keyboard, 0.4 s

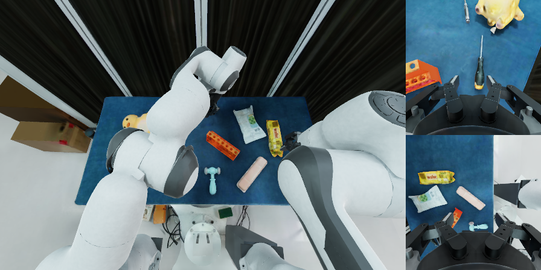R 259 515 125, 0 100 1, -8 1 -100, 85. L 3 734 452, -40 89 -22, -49 0 87, 57. Camera 829, 0 92 40, 100 0 0

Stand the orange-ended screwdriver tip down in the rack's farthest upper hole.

L> a5 f19 w9 e3 x1
